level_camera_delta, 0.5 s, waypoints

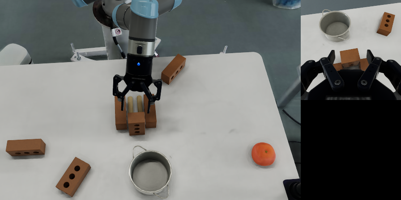R -29 830 402, -8 71 -70, -99 -1 11, 75. Camera 973, 2 88 47, 100 -2 0

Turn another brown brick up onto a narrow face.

R376558378500534499499
